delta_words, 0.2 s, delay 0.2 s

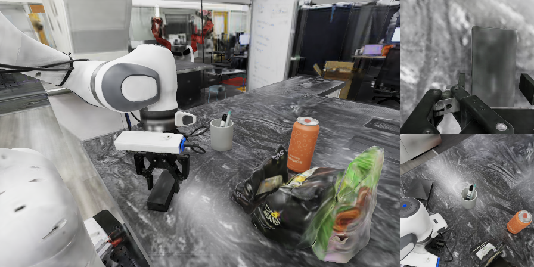R -111 366 404, -4 99 -17, -98 -1 18, 70. Camera 385, -2 45 89, 100 4 0

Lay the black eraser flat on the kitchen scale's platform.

R right 1 tipaway 0 close 40
